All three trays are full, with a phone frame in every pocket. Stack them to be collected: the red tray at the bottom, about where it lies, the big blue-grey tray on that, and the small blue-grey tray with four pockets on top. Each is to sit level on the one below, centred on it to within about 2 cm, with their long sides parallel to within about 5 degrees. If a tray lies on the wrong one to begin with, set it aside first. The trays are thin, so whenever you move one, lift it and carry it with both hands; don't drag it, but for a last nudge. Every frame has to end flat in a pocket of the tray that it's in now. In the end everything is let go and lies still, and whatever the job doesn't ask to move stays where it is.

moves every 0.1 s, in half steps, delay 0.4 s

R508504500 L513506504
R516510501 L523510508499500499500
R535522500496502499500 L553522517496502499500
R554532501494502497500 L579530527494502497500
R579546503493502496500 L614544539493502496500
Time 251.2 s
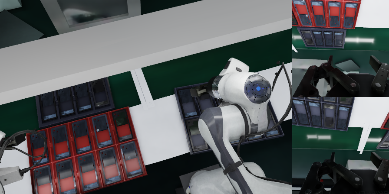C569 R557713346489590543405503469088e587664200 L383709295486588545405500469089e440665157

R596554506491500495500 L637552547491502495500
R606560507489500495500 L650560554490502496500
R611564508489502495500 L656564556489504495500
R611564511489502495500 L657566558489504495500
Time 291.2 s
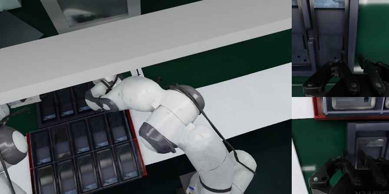C569 R453803372501600500403501474038e520671302 L357803369500600500403500474038e391674275

R499506501500500500473 L501502496501500499473
R499506499500500500474 L501502496501500499474
R496506496500500500480 L508502494500500497480
R496506496500500500480 L508502494500500497480
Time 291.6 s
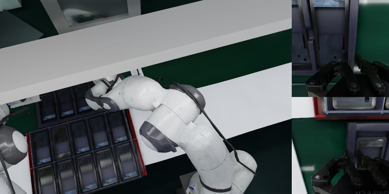C569 R453803372501600499404501473027e521671302 L357803369500600500404500474027e390674275

R496506496500500500480 L508502494500500497480
R496506496 L507502496
R494506497 L507502496
R494506497 L507502496
R496506499 L507502496
R496506499 L507502496
R496506499 L507502496
R496506499 L507502496
R496506499 L507502496
R496506499 L507502496
R496506499 L507502496
R496506499 L507502496
R496506499 L507502496
R496500499 L507496496
R499494499 L504490496
R499488499 L505484494
R499480499 L505476494
R499474499 L505470494
R499468499 L506462497
R500462500 L507458498
R501458501 L508454500
R503460500 L510458498
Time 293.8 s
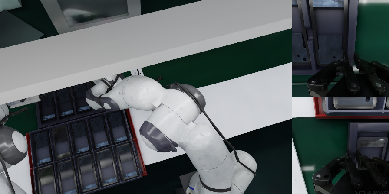C569 R453803372501600499404501473020e521671302 L356803369499600500404499473020e390674275

R504464498 L511464497
R506470497 L511470497
R506472497 L511472497
R504476498 L513474498
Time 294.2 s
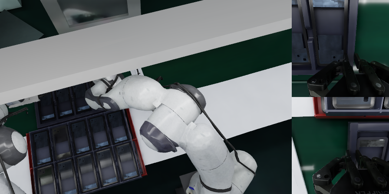C569 R452802372500600500404500473020e521671302 L356801369499600501404499473020e390673274

R503480500 L511476500
R503488500 L510484501
L508492500
R501506499 L508500500
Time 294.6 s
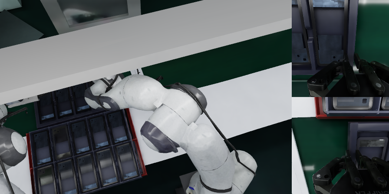C569 R452800372501600499404501473020e522670302 L356800369499600500404499473020e391672274

R501510499 L508504500
R501510499 L508504500
R500508500 L507502501
R500508500 L507502501
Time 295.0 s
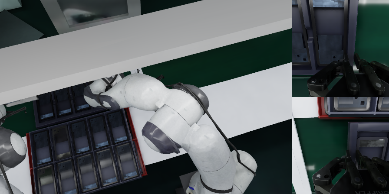C569 R452797372501600499404501473020e523668301 L356797369500600501404500473020e391670272

R500508500 L507502501
R503496500 L504492501
R504486498 L503480503
R505462491 L504456496
R508442486 L507436490
R517434453 L517430456
R526434420 L525430424
R537452379 L536448383
R544466352 L542464356
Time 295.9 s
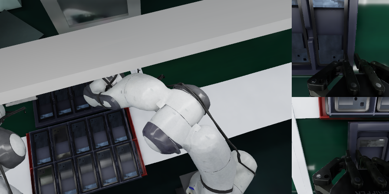C569 R453794372501600499404501473020e524666300 L356794368500600501404500473020e392669271

R548484339 L546478343
R549496337 L548486342
R550500339504502504490 L549490343
R549502343504502504490 L549490346
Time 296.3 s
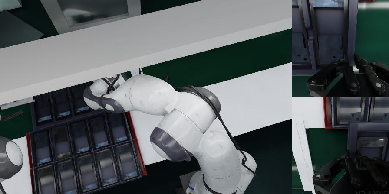C569 R456785363502600498404501473020e529658293 L359785359501600500404501473020e395660263

R549500346504502504490 L548488350504502504490
R546498349506502505490 L545486353504502504490
R544502354506502505490 L543488362506502505490
R541504363506502505490 L541490369506502505490
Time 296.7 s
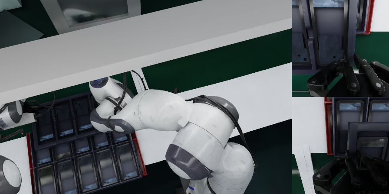C569 R463784339503600497404502473020e537649282 L366784335502600498404502473020e403648250

R536510383506502505490 L535496387506502505490
R528514400506502505490 L528502406506502505490
R518522432506502505490 L518510437504502504490
R509528453506502505490 L509516462504502504490
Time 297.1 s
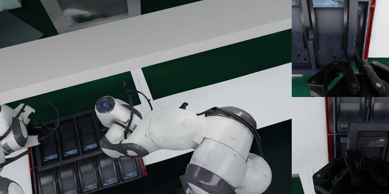C569 R470784316503600497404502472020e545643273 L373785312502600498404502473020e411642237

R499530477504502507490 L500520489504502504490
R493530493503504506490 L493522504504504504490
R489528503503504506490 L489518514504504504490
R487526507503504506490 L486520520504504504490
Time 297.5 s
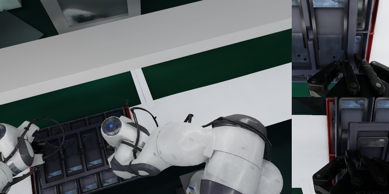C569 R475787300503600498404502472020e550641267 L379788296502600498404501472020e418639228

R487522507503504506490 L486516520
R487516507504504504490 L485512522
R486512509504504504490 L485508522
R486510509502504504490 L486506520
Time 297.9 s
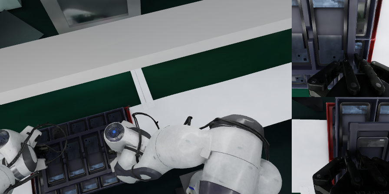C569 R477791297502600498404502472020e549641267 L380790293501600499404501472020e418639228

R486510506 L486506520
R486510506 L486504520
R487508507 L486504520
R489506506 L491504516
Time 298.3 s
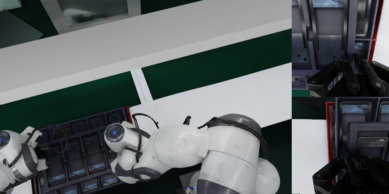C569 R477792297502600499404502472020e548641268 L380792293501600500404501472020e417639229

R493506504 L493504513
R496506504 L496504507
R497506503 L499502504
R499504501
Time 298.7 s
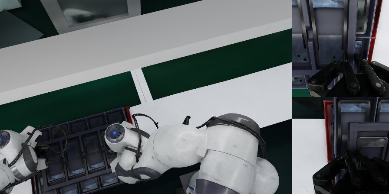C569 R476792298501600499404501472020e547641268 L379792294500600501404500473020e417639230

R499504501
R500504500
R500504500
R500504500499500499524 L501502499499498499524
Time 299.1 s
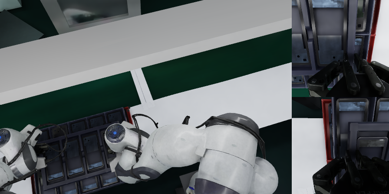C569 R475792298500600500404500473020e547642268 L378792295500600500403500475020e416639231

R500504500499500499524 L501502499499498499524
R500504500499500499524 L501502499499498499524
R504506498500500497516 L501502499500498500517
R505504494 L500500500500498500505
R507500496 L499496501
